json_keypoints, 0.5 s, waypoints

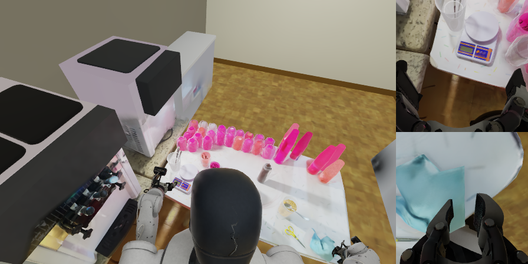R 136 -760 32, 17 -15 -97, -88 -47 -8, 29. L 455 247 271, 80 -12 -59, -16 -99 -1, 121. Camera -77 49 1285, 68 1 -73, 3 -100 1
{"right": {"points": [115.2, -742.2, 148.8, 157.8, -748.5, 34.1, 114.4, -771.8, 29.9]}, "left": {"points": [359.1, 261.0, 341.4, 444.2, 177.2, 270.2, 466.0, 316.1, 271.5]}}

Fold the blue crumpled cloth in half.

{"right": {"points": [114.5, -740.9, 138.0, 156.9, -746.9, 23.1, 112.7, -771.2, 19.2]}}
